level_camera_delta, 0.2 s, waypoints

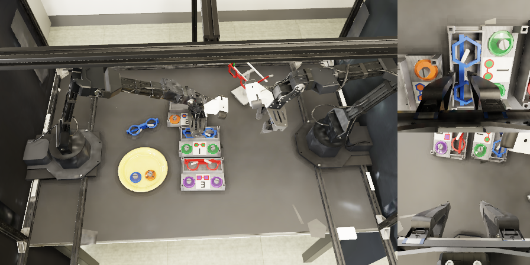R 200 947 607, -34 94 -6, -15 1 99, 51. L 8 1132 700, 18 98 0, 0 0 -100, 19. Camera 1175, 0 86 52, 100 0 0

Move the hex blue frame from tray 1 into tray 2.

R500500500500500500501 L498508499499500502501
